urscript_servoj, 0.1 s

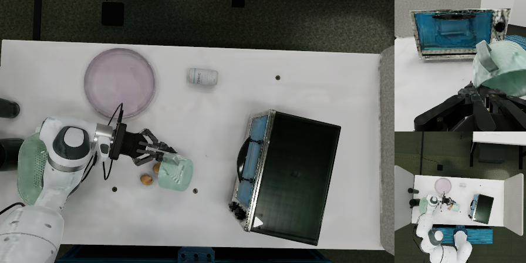R joints 61 59 -30 -93 -15 99 146, 459 91 78, -22 -88 -43, -97 24 -1, 5. Camera 504 28 935, 4 -2 -100, 2 -100 3
servoj([1.0569, 1.0336, -0.5183, -1.6302, -0.2550, 1.7194, 2.5458])
rq_move(239)

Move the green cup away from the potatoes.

servoj([1.0806, 0.6763, -0.5598, -1.9935, -0.2517, 1.9728, 2.5051])
rq_move(255)
